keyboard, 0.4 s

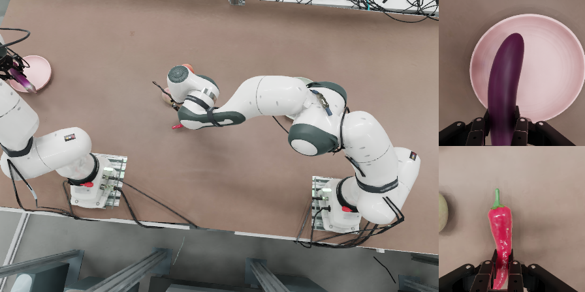R -131 1100 440, -1 100 0, 92 1 -39, 17. L -893 1054 608, 9 98 -16, 71 4 71, 34. Camera 1136, 1 96 26, 100 -1 0

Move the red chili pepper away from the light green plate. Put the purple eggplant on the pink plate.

R> x17 L> a2 f6 s1 x34
